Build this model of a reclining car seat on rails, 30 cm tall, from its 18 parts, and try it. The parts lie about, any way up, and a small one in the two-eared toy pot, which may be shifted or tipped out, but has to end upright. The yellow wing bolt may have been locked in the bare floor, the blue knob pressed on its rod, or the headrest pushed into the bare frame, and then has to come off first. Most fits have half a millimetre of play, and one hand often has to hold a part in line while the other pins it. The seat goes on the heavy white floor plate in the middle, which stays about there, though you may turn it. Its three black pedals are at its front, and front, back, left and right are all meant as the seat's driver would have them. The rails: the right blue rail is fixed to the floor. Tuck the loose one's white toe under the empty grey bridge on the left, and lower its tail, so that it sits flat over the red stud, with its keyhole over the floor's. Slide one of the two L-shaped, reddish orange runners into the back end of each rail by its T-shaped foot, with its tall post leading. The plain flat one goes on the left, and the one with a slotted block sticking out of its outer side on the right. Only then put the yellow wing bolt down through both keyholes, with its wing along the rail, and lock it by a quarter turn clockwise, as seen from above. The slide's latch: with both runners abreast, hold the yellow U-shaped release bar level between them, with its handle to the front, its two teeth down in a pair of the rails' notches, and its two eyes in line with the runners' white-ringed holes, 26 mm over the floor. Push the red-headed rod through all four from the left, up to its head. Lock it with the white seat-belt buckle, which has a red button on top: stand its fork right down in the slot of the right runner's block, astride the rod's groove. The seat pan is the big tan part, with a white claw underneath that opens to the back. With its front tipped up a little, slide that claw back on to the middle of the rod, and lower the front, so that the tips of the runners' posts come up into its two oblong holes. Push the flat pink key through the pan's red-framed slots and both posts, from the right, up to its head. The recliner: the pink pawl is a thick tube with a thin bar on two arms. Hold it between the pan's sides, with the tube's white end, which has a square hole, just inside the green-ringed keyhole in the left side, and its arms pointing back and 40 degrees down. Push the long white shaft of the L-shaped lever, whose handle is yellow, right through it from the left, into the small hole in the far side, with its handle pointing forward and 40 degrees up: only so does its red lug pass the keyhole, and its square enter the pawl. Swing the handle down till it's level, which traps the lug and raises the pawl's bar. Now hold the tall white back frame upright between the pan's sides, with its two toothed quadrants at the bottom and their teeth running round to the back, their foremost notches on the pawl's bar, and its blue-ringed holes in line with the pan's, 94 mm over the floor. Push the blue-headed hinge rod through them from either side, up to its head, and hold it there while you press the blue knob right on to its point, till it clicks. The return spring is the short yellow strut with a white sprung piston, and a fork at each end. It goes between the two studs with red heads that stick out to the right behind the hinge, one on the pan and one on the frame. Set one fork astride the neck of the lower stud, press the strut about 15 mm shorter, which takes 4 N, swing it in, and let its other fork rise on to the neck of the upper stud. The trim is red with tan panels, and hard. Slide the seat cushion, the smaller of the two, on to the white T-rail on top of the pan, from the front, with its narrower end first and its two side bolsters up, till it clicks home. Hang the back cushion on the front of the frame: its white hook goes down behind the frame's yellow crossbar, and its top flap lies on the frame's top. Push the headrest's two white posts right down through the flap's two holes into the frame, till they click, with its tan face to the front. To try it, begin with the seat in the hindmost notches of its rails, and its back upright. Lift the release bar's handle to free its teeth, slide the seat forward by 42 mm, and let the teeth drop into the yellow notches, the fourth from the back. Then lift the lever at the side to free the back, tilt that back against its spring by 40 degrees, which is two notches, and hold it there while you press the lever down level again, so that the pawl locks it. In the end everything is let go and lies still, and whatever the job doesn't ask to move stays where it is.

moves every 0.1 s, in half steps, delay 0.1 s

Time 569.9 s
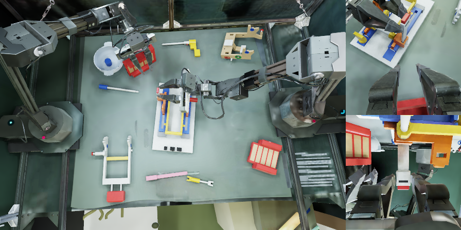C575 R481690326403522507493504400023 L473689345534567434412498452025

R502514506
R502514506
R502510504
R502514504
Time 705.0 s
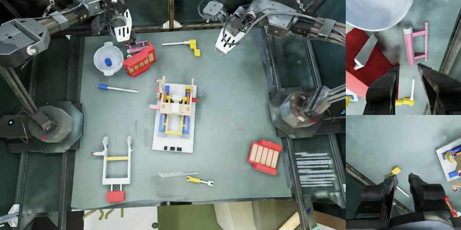C575 R538677361480597512442498418016 L457699383513599497486504599029

L486520505498490504500
L486522503496490504500
L484522503496490504500
L484522505496490504500
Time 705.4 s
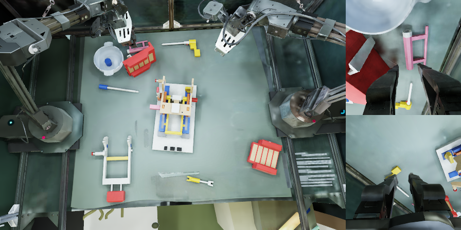C575 R538677361480597512442498418016 L456702384512599497483505598029

L486518503498492504500
L488512501498494502500
L490506499
L490502501
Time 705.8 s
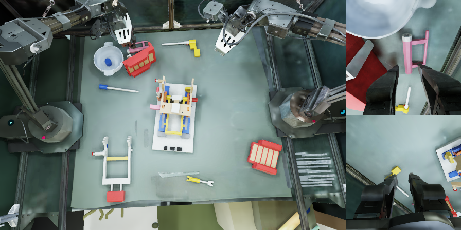C575 R538677361480597512442498418016 L456703384512599497480505598029

L490504501
L490506501
L490504499
L490504499
L492502501
L490502499
L492502501
L492502501
L492502501
L492502501
L490502501
L492502501
L494502500
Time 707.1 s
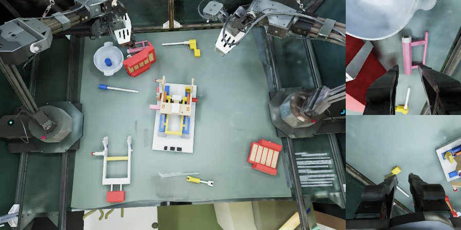C575 R538677361480597512442498418016 L455703384512599497480506598029

L494502500
L494502500
L494502500
L494502500
L496502498
L498502500
hold
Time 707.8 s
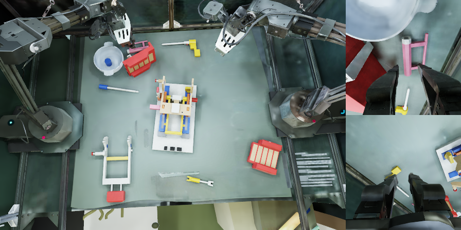C575 R538677361480597512442498418016 L455704384512599496479506598029

hold
L502512500
L504522500
L506532500
L506532500
L506532498
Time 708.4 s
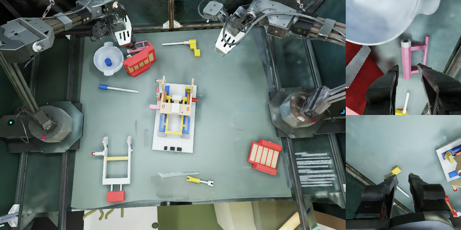C575 R538677361480597512442498418016 L455708385511599496478506597029

L506524496
L506518496
L506518496
L506518494
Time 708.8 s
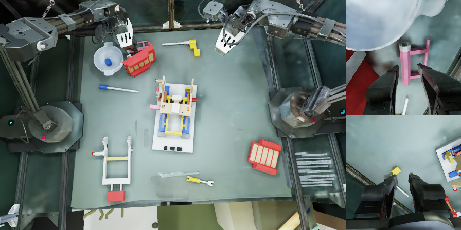C575 R538677361480597512442498418016 L455712385511599496478506597029

L506512494
L506510494
L506512494
L506510494
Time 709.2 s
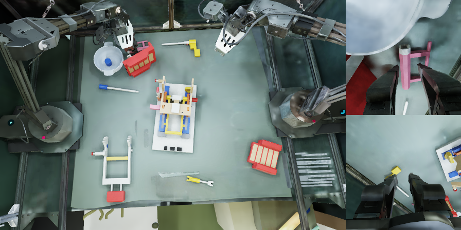C575 R538677361480597512442498418016 L455714385511599496478506597029

L506506494
L506502494
L506502492
L506502492
L504500494
